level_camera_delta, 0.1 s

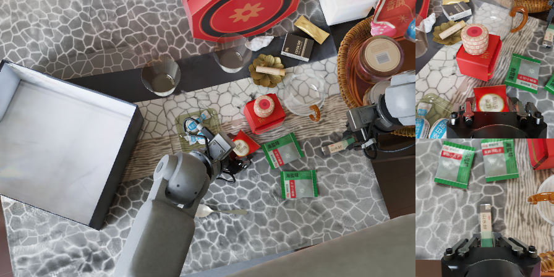R 325 1184 294, -16 99 -5, -29 1 96, 19. L 83 1186 289, 45 79 41, 67 0 -74, 55. Camera 1200, 0 97 25, 100 0 0

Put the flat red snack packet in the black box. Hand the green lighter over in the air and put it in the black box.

R497491499500500500487 L500492499500500500487
